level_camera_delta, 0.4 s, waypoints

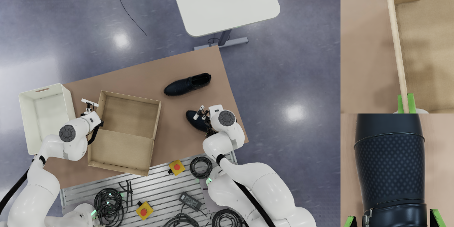R 235 1385 150, -1 100 0, 52 0 86, 88. L -396 1354 188, 6 95 30, 98 0 -18, 7. Camera 1445, 0 99 16, 100 0 0

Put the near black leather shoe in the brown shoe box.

R501500501500499500460 L501500500501500500493
